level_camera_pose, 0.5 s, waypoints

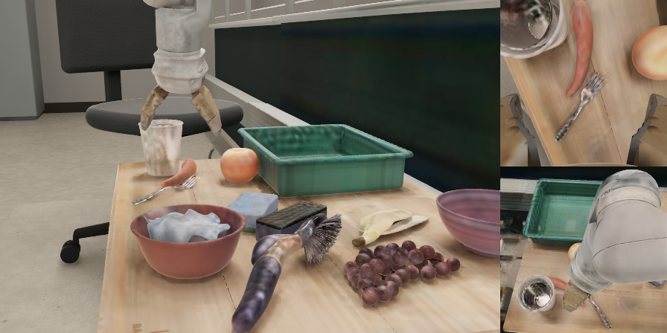R -132 180 981, -3 98 22, 99 6 -11, 148. Camera 288, 0 25 97, 100 0 0
R467545495497598522599506489148

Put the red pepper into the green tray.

R467549497499596527599504490091
